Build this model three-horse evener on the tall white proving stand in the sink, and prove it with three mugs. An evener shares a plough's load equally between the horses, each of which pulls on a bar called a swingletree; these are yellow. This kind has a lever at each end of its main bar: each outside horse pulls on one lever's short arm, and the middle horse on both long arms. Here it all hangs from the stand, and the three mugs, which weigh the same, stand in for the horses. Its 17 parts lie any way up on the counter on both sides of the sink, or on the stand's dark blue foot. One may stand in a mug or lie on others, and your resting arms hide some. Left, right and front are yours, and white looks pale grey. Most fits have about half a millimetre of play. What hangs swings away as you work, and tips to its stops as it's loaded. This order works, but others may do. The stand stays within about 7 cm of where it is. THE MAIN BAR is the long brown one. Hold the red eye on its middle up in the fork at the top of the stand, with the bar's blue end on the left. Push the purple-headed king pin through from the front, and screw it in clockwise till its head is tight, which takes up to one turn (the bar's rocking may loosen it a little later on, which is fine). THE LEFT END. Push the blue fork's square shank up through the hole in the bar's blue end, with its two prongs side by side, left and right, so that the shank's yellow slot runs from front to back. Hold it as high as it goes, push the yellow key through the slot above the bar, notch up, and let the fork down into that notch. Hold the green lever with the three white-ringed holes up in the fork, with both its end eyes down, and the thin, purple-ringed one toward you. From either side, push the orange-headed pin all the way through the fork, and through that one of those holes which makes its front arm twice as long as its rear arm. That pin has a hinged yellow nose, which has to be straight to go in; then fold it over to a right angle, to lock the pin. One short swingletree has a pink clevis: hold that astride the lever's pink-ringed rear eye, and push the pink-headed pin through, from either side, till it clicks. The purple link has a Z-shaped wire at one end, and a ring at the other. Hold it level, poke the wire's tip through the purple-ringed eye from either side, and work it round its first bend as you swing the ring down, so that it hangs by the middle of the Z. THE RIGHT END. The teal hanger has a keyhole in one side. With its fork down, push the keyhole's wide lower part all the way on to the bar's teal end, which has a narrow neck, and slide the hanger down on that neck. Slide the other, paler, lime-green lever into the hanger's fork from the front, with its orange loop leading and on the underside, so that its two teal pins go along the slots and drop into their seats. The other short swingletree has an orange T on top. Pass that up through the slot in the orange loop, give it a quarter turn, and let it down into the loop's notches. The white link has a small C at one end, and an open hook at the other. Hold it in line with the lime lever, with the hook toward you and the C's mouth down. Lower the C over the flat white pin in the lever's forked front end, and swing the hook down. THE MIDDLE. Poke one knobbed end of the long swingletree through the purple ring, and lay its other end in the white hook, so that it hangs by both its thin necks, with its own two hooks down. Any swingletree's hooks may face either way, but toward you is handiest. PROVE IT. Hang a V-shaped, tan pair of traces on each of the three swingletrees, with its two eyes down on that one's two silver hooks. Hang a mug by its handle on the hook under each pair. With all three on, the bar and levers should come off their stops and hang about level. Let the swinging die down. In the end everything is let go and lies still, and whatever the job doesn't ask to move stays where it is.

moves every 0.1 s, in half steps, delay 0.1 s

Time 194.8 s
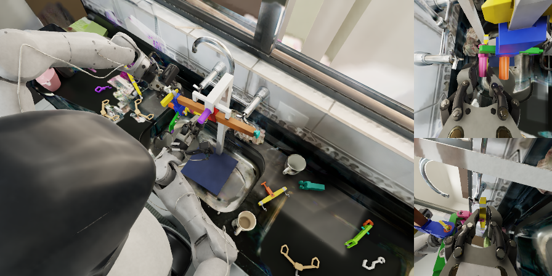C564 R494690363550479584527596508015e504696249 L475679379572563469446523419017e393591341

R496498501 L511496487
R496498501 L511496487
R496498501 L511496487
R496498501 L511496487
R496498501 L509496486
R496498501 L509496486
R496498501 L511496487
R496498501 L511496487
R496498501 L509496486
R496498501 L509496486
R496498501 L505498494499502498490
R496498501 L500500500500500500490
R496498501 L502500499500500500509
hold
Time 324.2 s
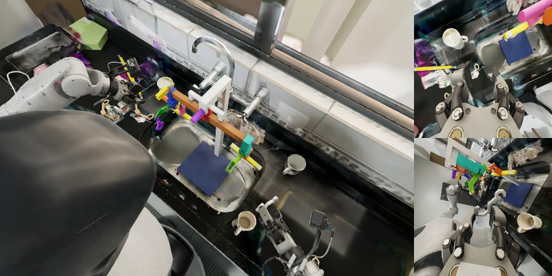C564 R538664277458520588548588503032e531623153 L434687386560576525543495410042e336653323

R450472529513490511490
R437466536515488514490
R459478522509492509490
R460480524509490509490
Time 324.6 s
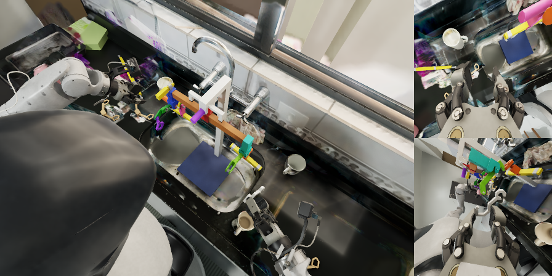C564 R529659283451510587541590513032e535627155 L434687386560576525543495410042e336653323

R449474532513488511490
R440470533514486512490
R458480523509488509490
R467482519507490507490
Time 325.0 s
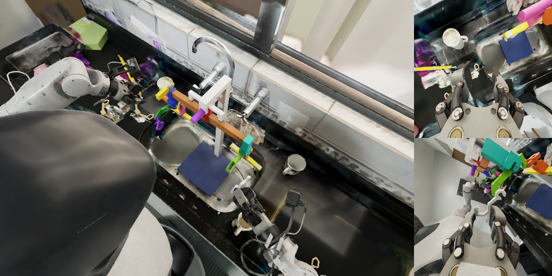C564 R520655289444500583534591522032e540633159 L434687386560576525543495410042e336653323

R470482520506492505490
R471484518506494505490
R473486514506494505490
R478490511504494505490
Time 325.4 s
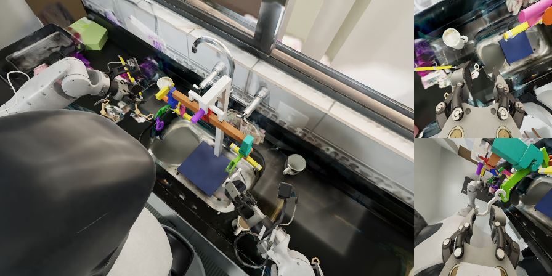C564 R515652292441495580529592528032e543637163 L434687386560576525543495410042e336653323

R483492510502496503490
R486492508502496503490
R487492507502496503490
R487492507502496503490
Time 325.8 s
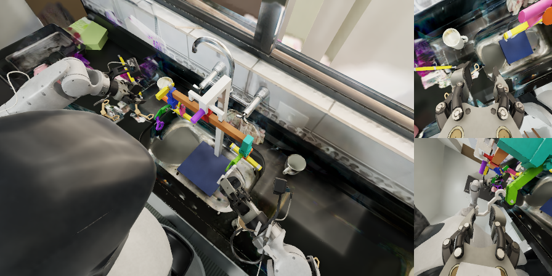C564 R512651294438492578526592530032e545640165 L434687386560576525543495410042e336653323

R489492508
R490494507504498502490
R495496504
hold
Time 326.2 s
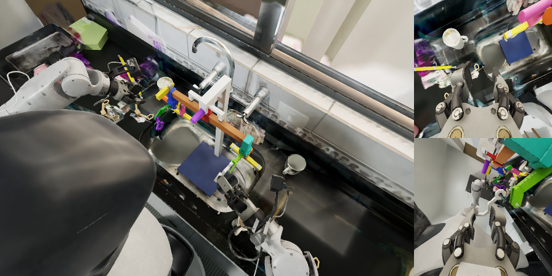C564 R510650295437490577525591532032e546642167 L434687386560576525543495410042e336653323

hold
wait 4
R502506503497500500490
R505512506496500498490
R507514507495498496490
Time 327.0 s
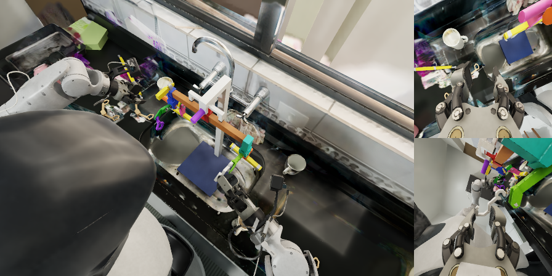C564 R510650296437490577525592532032e546642167 L434687386560576525543495410042e336653323

R507514507495498496490
R505510504
R499508498
R498510497
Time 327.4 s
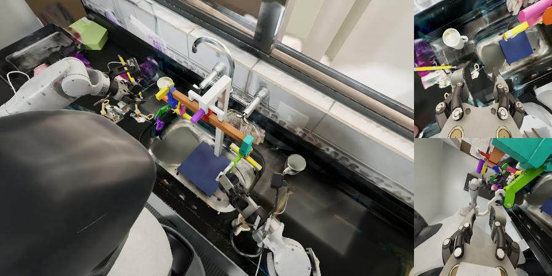C564 R511653297436493577526592530032e547644168 L434687386560576525543495410042e336653323

R498512497
R498510497
R498510497
R498512497
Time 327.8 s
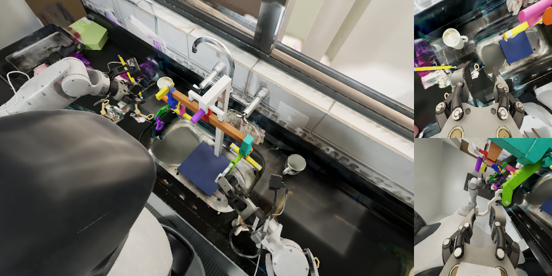C564 R511655296436493577526592530032e547644168 L434687386560576525543495410042e336653323

R498512494
R498512494
R498512497
R498514497
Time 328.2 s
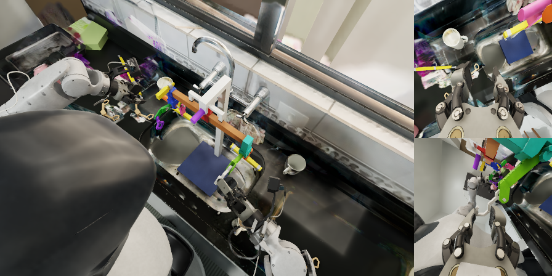C564 R510657295436493577526592530032e547643168 L434687386560576525543495410042e336653323

R496512495
R498508497
hold
hold
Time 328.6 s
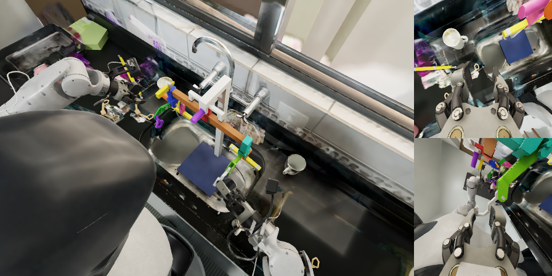C564 R510659295436493577526592530032e547644168 L434687386560576525543495410042e336653323

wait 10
R501494502501500502490
R504486505502500503490
R506480505504498502490
R505480506504498502490
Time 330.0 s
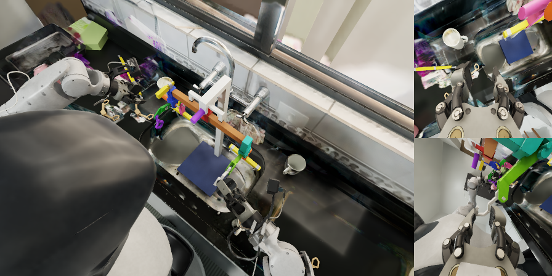C564 R510658295436492577525592530032e547644168 L434687386560576525543495410042e336653323

R505480506505500504490
R504480505505498504490
R504486505
R502492503
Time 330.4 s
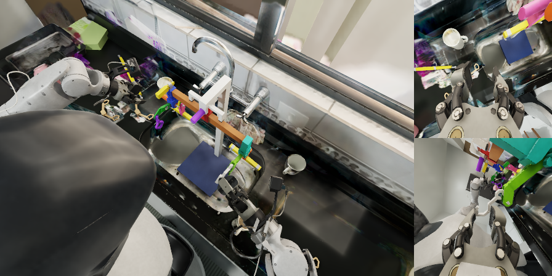C564 R511655296436489576523592532032e547644169 L434687386560576525543495410042e336653323

R498496501
R500496500
R500496500
R500496500
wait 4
R500506500
R499510498
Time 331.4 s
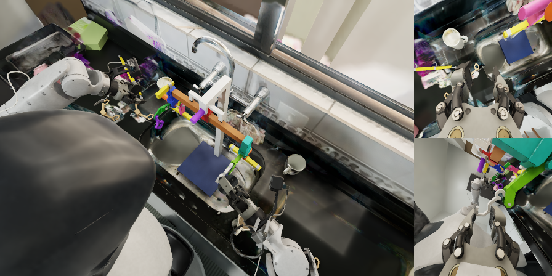C564 R511654296435488575523592533032e547645169 L434687386560576525543495410042e336653323

R499516496497500500490
R499518496
R499518496
R499516496
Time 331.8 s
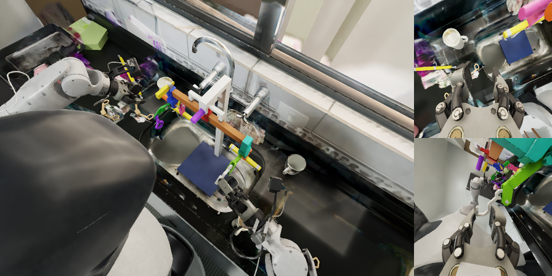C564 R511656295435489575523592533032e547645169 L434687386560576525543495410042e336653323

R499516496
R499516496
R498516497
R498516497
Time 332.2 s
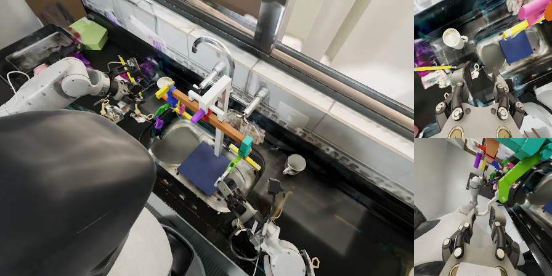C564 R510659295435489575523592533032e547645168 L434687386560576525543495410042e336653323

R498512497
R500506497
hold
hold
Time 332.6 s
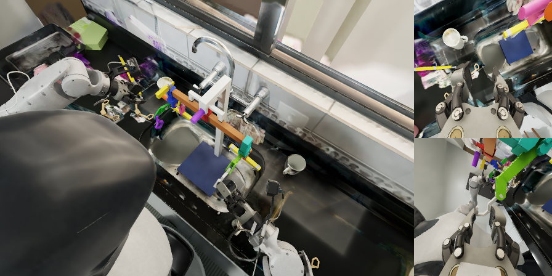C564 R510660294435489575523592533032e547645168 L434687386560576525543495410042e336653323

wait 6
R500508500503500498490
R499514498508500494490
R500518500511500492490
R498516501511500492490
R500516503511500495490
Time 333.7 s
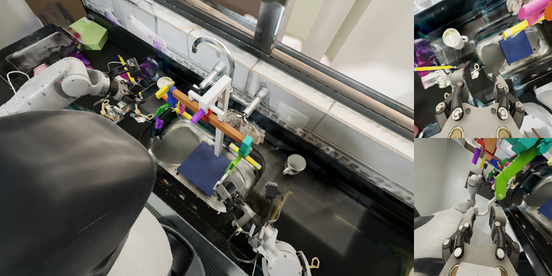C564 R510663294435488575527588538032e547646169 L434687386560576525543495410042e336653323

R498516501511500495490
R500518500510500493490
R500516500511500492490
R501514502513500491490
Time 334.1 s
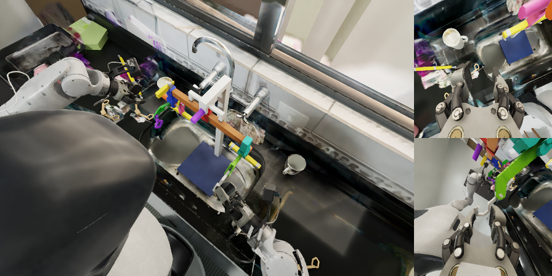C564 R509665293434485573532583546032e548648170 L434687386560576525543495410042e336653323

R500512503513500491490
R501510502513500491490
R501510502515500489490
R501510502515500489490
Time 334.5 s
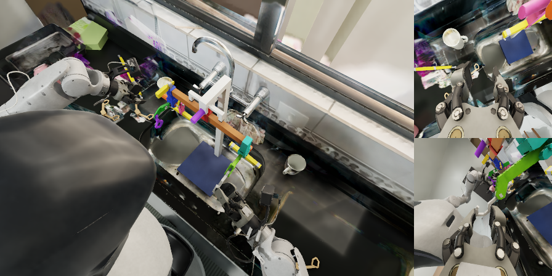C564 R509667293432483572538575554032e548650172 L434687386560576525543495410042e336653323

R500508503515500489490
R500508503515500489490
R502508503515500489490
R502508503515500489490
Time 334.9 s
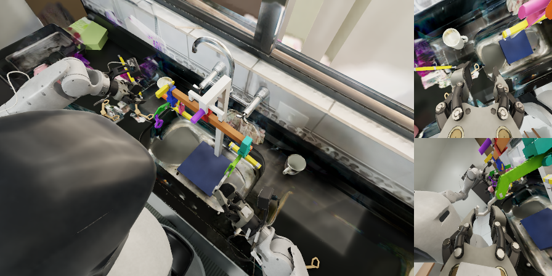C564 R509669293430481569544566561032e549653173 L434687386560576525543495410042e336653323

R502508503515500489490
R501508504515500489490
R502508503515500489490
R502506503515500489490
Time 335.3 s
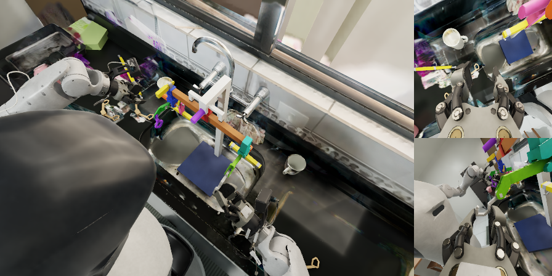C564 R509670293429480567549555568032e549655175 L434687386560576525543495410042e336653323

R504506505515500489490
R502506506515500489490
R502508506515500489490
R504506505515500489490
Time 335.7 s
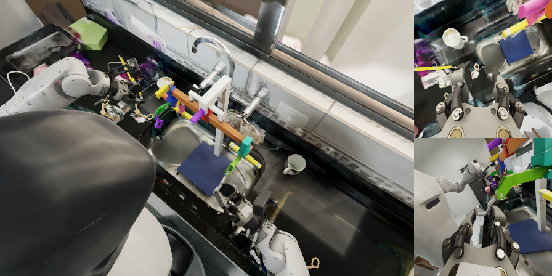C564 R510672293427479565553543573032e549658176 L434687386560576525543495410042e336653323

R504506505515500489490
R505508506519500486490
R506510508524500482490
R507510510526500481490
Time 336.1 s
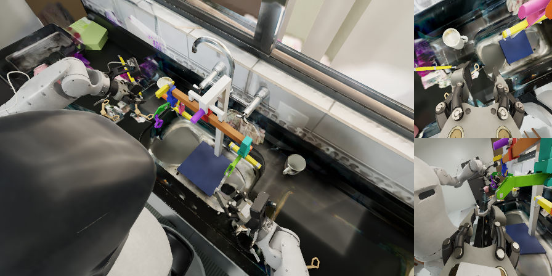C564 R510673294424479562556528578032e549662178 L434687386560576525543495410042e336653323

R505510511526500481490
R505510511527500483490
R507508510525500484490
R508508511524500482490
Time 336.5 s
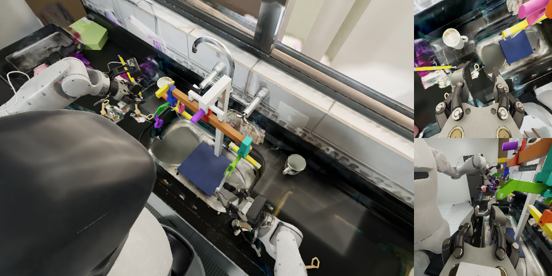C564 R511675295421479557558504581032e548669182 L434687386560576525543495410042e336653323

R509506513526502481490
R511506515527502483490e507506527
R509506513527500483490e511498529
R509506513526500478490
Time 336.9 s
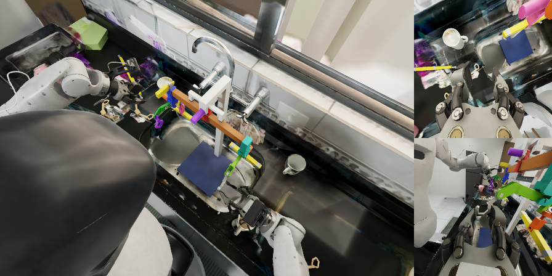C564 R512677296418480554557481580032e547672186 L434687386560576525543495410042e336653323

R509502516526500478490
R509502516526500481490
R512498516526500481490
R511500515526500481490e508496529
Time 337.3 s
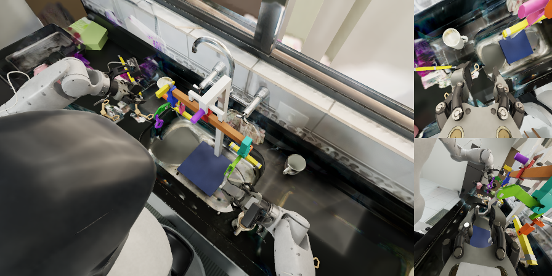C564 R513679298415483550552458575032e548674191 L434687386560576525543495410042e336653323

R511498515528500480490e510494527
R509500516526500478490
R509496516526500481490
R505496511516500488490
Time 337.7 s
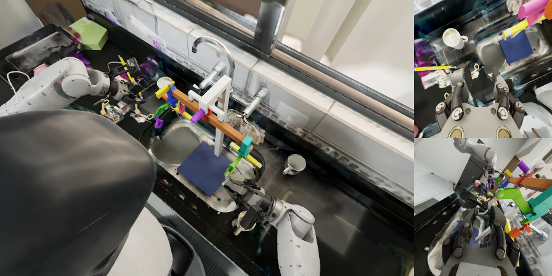C564 R515679300413487547544438565032e550673196 L434687386560576525543495410042e336653323

R503494508510500493490
R504492505510500493490
R504486505506500495490
R501484504
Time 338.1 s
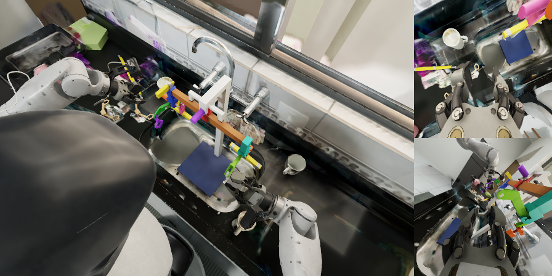C564 R515678300412488546541431560032e550674198 L434687386560576525543495410042e336653323

R500488503
R500494500
hold
hold
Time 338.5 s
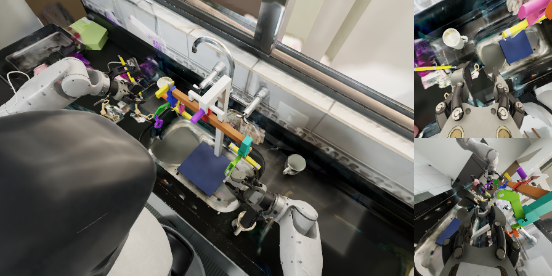C564 R515677301412488546540430560032e550673198 L434687386560576525543495410042e336653323

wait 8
R500500500500500500515
R500500500500500500515
R500500500500500500512
hold
hold
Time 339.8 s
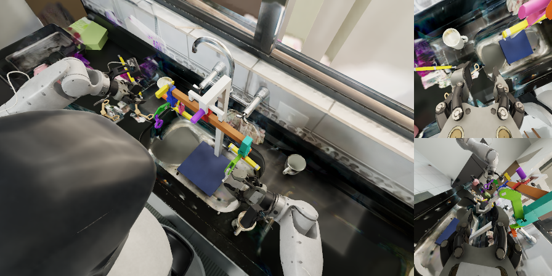C564 R515677301412488546540430559045e550673198 L434687386560576525543495410042e336653323

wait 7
R517502493
R529504486
R531508485
R523508488
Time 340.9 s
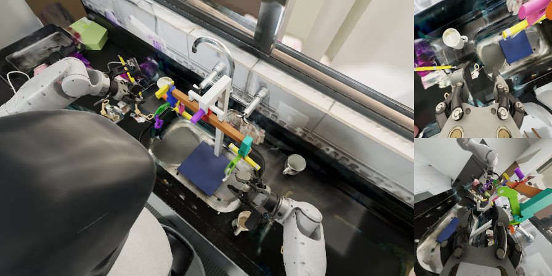C564 R519677299412488546540430559045e551672197 L434687386560576525543495410042e336653323

R520508490
R517506493
R514506492
R513506493
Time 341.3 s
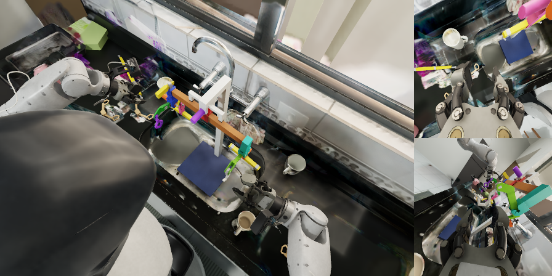C564 R522678297412488546540430559045e551672197 L434687386560576525543495410042e336653323

R513506493
R513504493
R509504496
R506504498
